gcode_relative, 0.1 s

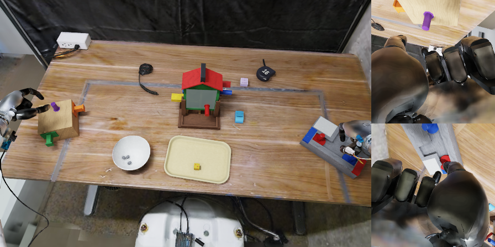R 425 -464 165, 15 -2 -99, -94 30 -15, 13, tips 8 -146 239, 6 -167 239, 13 -139 144, 30 -147 140, 45 -146 122. L 543 536 167, 51 -45 -73, 68 73 4, 34, tips -41 137 239, -41 179 239, -17 145 149, 0 151 138, 18 158 128. Camera 38 19 900, 52 2 -86, 4 -100 0

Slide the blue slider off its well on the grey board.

T1 G91 G1 X-0.9 Y-12.0 Z-6.1 A1.4 B0.1 C-1.8 S3.8
T1 M100 (thumb) 0.7 -1.7 -1.2
T1 M100 (index) 0.4 2.2 -1.4
T2 G91 G1 X0.0 Y0.0 Z-0.4 A0.0 B0.0 C0.0 S36.0
